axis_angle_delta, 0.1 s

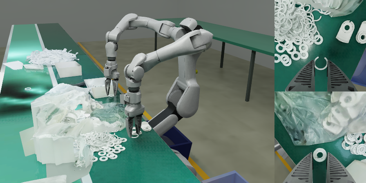R 456 -235 71, 6 8 -100, 78 -62 0, 46. L 505 380 72, 0 0 -100, -94 -34 0, 42. Camera 968 1682 810, -33 -88 -34, -94 35 0

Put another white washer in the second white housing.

right position: 0.0 0.2 0.1; rotation: 0.62 -0.28 0.73 0.4; gripper: 3.4
left position: 0.0 0.0 0.0; rotation: -0.31 0.94 -0.11 0.1; gripper: 3.2
